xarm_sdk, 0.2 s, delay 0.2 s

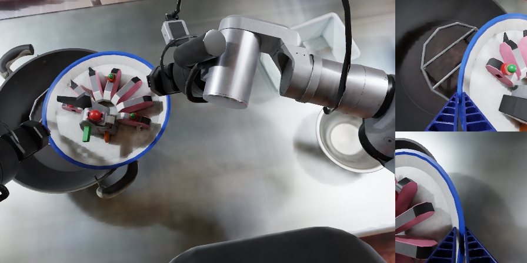R 484 30 179, 42 41 -81, 20 -91 -36, 12. L 417 288 183, 58 -16 -80, 24 -90 36, 8. Camera 155 11 838, 30 -5 -95, -17 -99 0
right.set_servo_cartesian([484.5, 29.5, 179.2, -156.4, -27.5, 1.0])
right.set_gripper_position(96)
left.set_servo_cartesian([417.4, 288.2, 182.6, 155.9, -29.1, 27.0])
left.set_gripper_position(65)

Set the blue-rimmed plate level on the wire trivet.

right.set_servo_cartesian([491.4, 85.1, 183.3, -155.7, -28.1, -0.2])
right.set_gripper_position(0)
left.set_servo_cartesian([436.1, 344.7, 187.3, 156.0, -29.8, 26.3])
left.set_gripper_position(0)
